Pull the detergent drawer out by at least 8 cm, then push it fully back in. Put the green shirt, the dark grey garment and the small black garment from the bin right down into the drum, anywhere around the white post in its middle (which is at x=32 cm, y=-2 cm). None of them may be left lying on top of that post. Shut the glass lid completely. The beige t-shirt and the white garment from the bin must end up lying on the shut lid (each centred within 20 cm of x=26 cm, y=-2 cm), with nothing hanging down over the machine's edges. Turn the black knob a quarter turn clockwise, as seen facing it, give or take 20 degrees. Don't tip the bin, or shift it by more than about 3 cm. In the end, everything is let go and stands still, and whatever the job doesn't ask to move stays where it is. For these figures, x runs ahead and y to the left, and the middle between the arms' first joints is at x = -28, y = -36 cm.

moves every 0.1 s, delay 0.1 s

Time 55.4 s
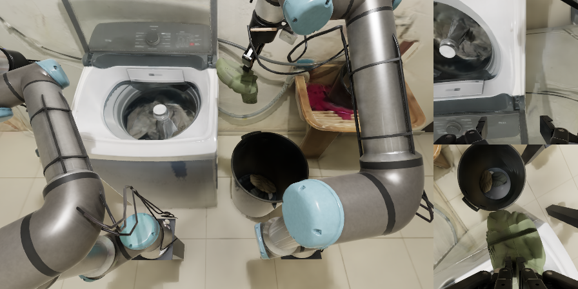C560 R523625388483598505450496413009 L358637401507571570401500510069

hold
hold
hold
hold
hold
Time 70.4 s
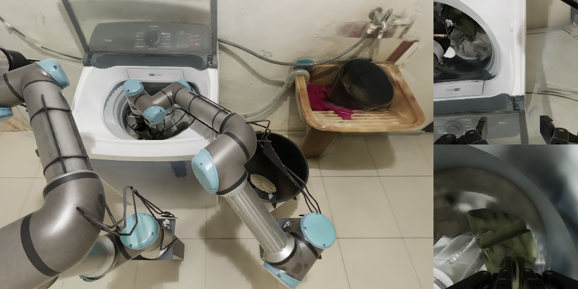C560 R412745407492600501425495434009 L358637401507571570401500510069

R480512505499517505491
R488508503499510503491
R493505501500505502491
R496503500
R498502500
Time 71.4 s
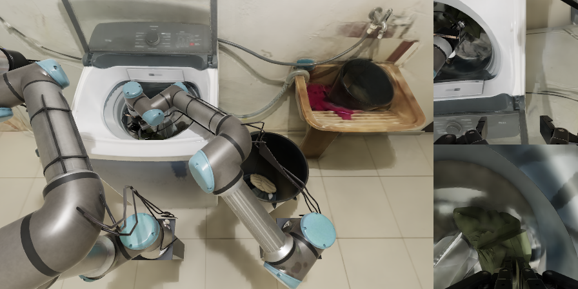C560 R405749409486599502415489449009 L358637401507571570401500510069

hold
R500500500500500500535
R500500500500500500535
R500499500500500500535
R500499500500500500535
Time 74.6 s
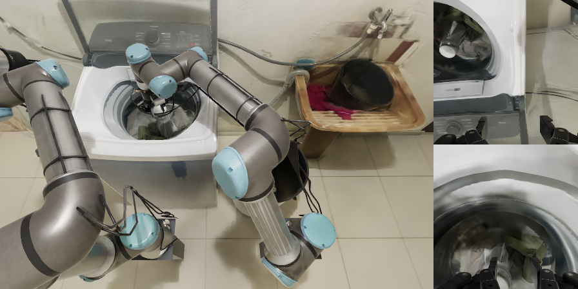C560 R437701404497600503417499444044 L358637401507571570401500510069

R577449489502491504500
R560460491501493504500
R562459491501492504500
R564458490501492504500
R570453490502491504500
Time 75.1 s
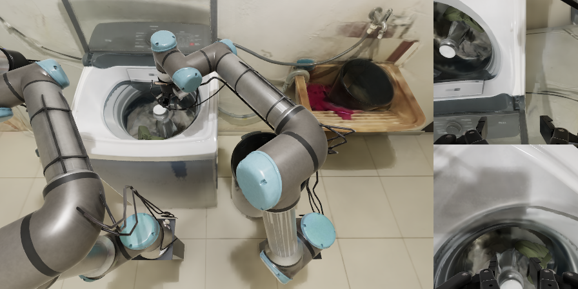C560 R457687401493600504422497437044 L358637401507571570401500510069

R576449488502491504500
R560461490501493503500
R562459490501492503500
R564458490501492503500
R571453489501491504500
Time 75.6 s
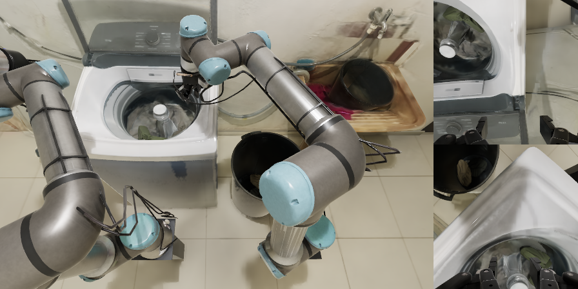C560 R477673399489599505428495431044 L358637401507571570401500510069

R576449488502491504500
R560461490501493503500
R561459490502492503500
R563458490501492503500
R570453489502491504500
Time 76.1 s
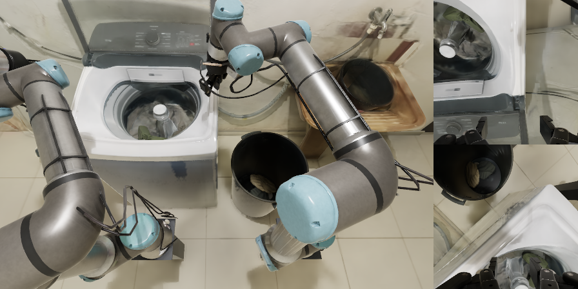C560 R497659396485599505435494425044 L358637401507571570401500510069

R576449488502491504500
R559460491502493503500
R561458491501492503500
R543471493501495502500
R530479495500496502500
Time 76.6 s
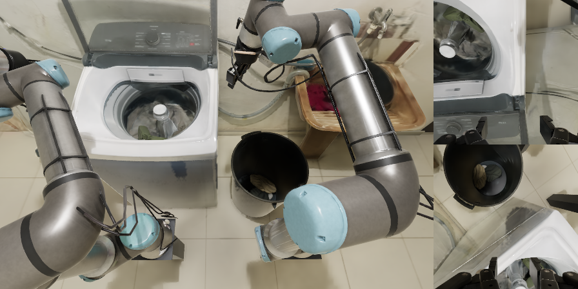C560 R517646394481598505442493419044 L358637401507571570401500510069

R518488497
R509494499
R504498500
R502499500
hold
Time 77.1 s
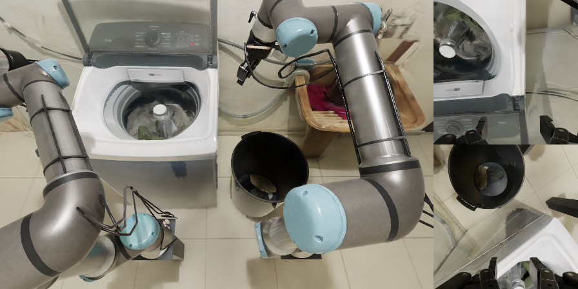C560 R523642393479598505444492417044 L358637401507571570401500510069

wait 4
R500504503
R502514511500501499500
R504530522
R508551536499501497500
R512573548499502496500
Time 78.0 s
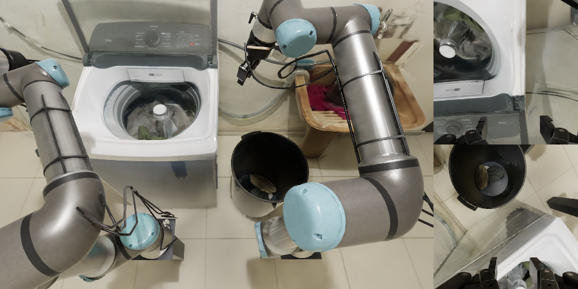C560 R523644395479598505444492418044 L358637401507571570401500510069

R517595558498502494500
R521616563498503493500
R518595549498502495500
R522610547498503494500
R526626543497503494500
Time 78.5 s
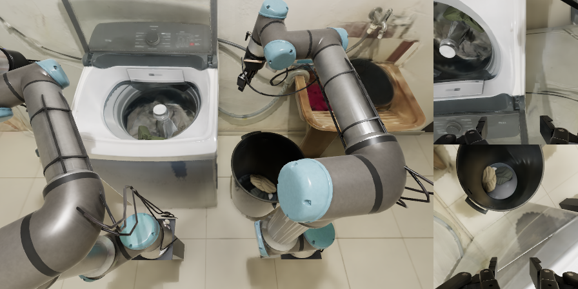C560 R527671411485599504441494419044 L358637401507571570401500510069

R522603533498502495500
R527622529497502494500
R531638522497503493500
R526613514498502494500
R531629506497503493500
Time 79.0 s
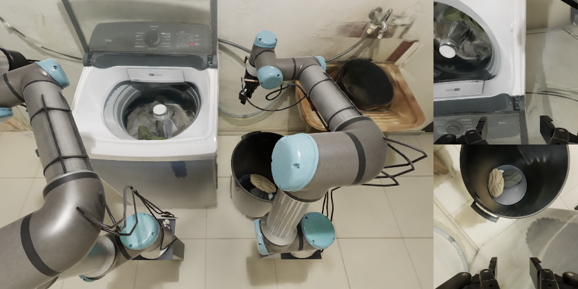C560 R535706422491600502439496421044 L358637401507571570401500510069

R535640494497503492500
R529613492497502494500
R533624480497503493500
R535629468496503493500
R529602471497502494500
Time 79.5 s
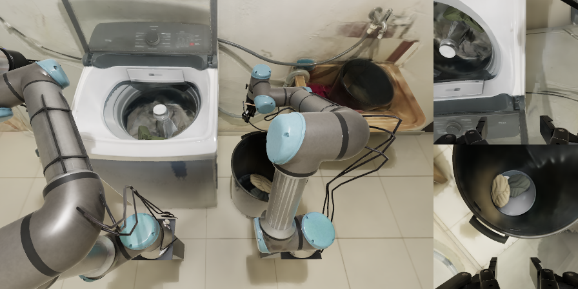C560 R544743422498600500437498423044 L358637401507571570401500510069

R531608459497502494500
R533607447497502493500
R535610435496503493500
R527585445497502494500
R526579439497502494500
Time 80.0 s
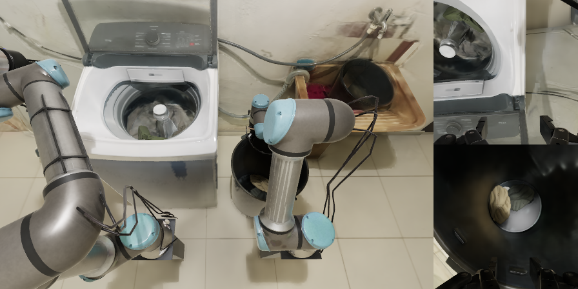C560 R554777409505600497435501424044 L358637401507571570401500510069

R525571435497502494500
R524566431497502494500
R523559431497502494500
R520548436497502495500
R516537446497501496500
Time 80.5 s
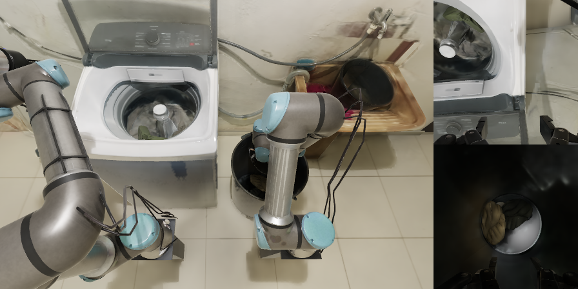C560 R561798391511599494433503426044 L358637401507571570401500510069

R512526459498501497500
R508516473
R505509484
R502505491
R501503495
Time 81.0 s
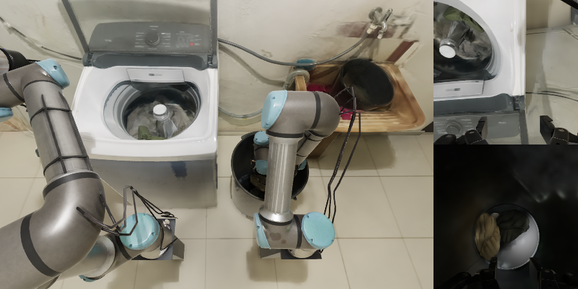C560 R565806380513599492432503427044 L358637401507571570401500510069

R501502497
R501501498
hold
hold
hold
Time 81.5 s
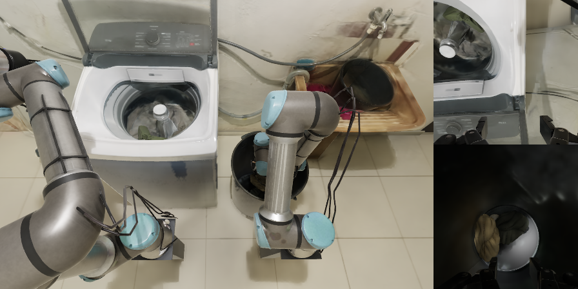C560 R565806378514599492432503427044 L358637401507571570401500510069

hold
R500503503
R502513508
R504529515499500499500
R508550522498501499500
R511572527497501498500
R514593528497501498500
R516613525496501498500
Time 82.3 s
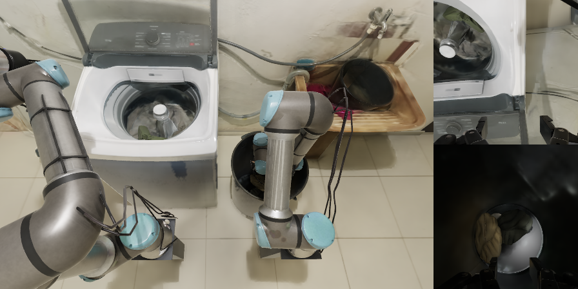C560 R567817383515598490432503427044 L358637401507571570401500510069

R517629517496501498500
R513603510497501498500
R513611501497501498500
R513617491497502498500
R513628480496502498500
